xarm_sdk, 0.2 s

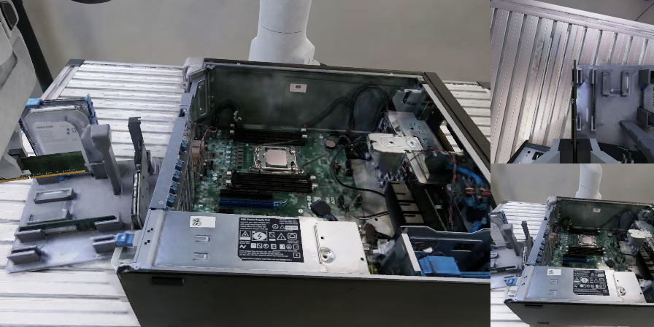R 615 6 206, 1 3 -100, -70 -72 -3, 3. Camera 697 333 458, -62 -36 -70, -55 83 6
arm.set_servo_cartesian([615.5, 6.2, 206.3, -178.5, 1.0, -44.2])
arm.set_gripper_position(30)

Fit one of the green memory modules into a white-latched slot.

arm.set_servo_cartesian([561.9, 29.5, 234.7, -180.1, 0.1, -47.1])
arm.set_gripper_position(0)
